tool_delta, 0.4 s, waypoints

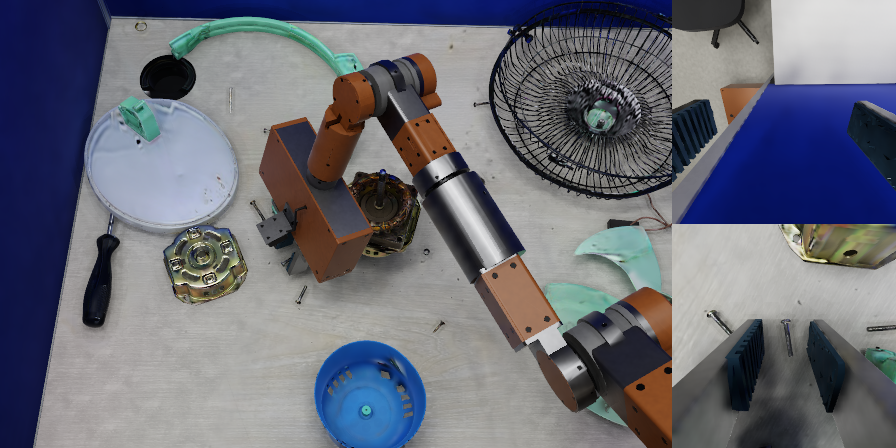R -54 927 400, -24 96 -13, -46 0 89, 28. L -436 512 209, -1 100 0, 5 0 100, 88. Camera 955, 0 90 43, 100 0 0

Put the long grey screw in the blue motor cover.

R500501513499500500501 L500500500500500500500
